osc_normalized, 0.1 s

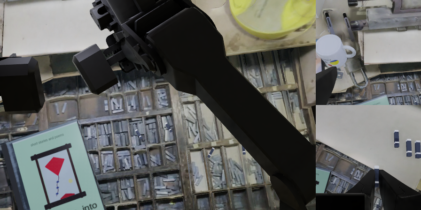R 428 39 158, 46 26 -85, 51 -86 1, 3. L 349 224 276, 76 -2 -65, -1 -100 2, 86. Camera 98 12 797, 33 -2 -94, -5 -100 0

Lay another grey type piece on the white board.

[0.022, 0.006, -0.004, 0.000, 0.000, 0.000, 1.00, 0.000, 0.000, 0.000, 0.000, 0.000, 0.000, -1.00]
